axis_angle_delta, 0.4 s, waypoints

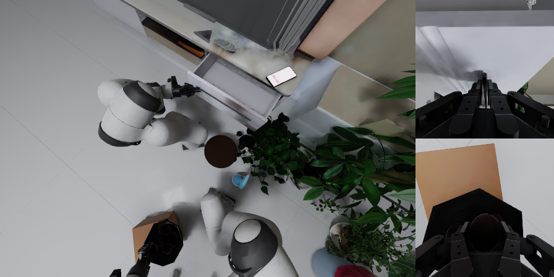R -355 -276 96, 3 19 -98, 26 95 19, 43. L 142 485 101, 97 -24 -2, 2 0 100, 8. Camera 33 -1 825, 9 22 -97, 94 -33 1

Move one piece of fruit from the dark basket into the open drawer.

right position: 0.2 -1.1 0.0; rotation: -0.87 -0.37 0.33 3.0; gripper: 4.3
left position: -1.4 -1.6 0.0; rotation: -0.59 0.18 -0.79 2.9; gripper: 0.0
